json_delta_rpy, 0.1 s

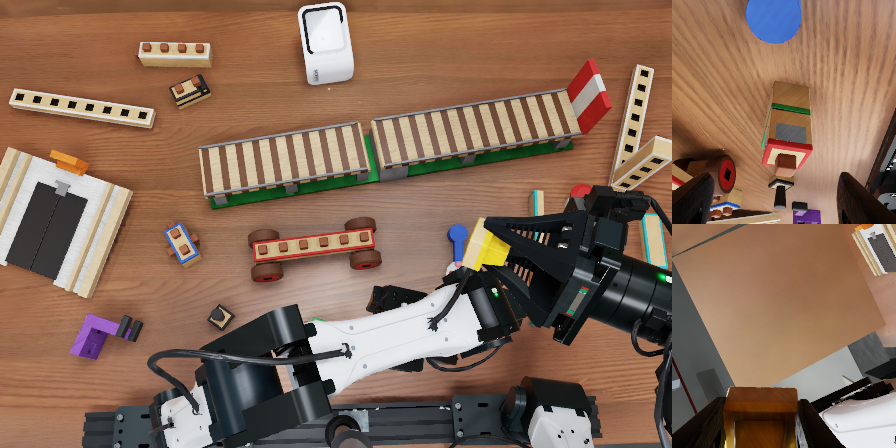R 150 -106 457, 45 88 -15, -46 9 -88, 30. L 126 -27 110, 10 42 -90, -99 16 -4, 57. Camera 22 33 910, 31 -2 -95, -3 -100 1

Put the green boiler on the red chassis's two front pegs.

{"right": {"position": {"x": -0.4, "y": 0.6, "z": 0.1}, "grip": 0.00}, "left": {"position": {"x": -3.5, "y": -1.6, "z": -1.1}, "rotation": {"roll": 0.5, "pitch": 0.4, "yaw": -1.5}, "grip": 0.56}}
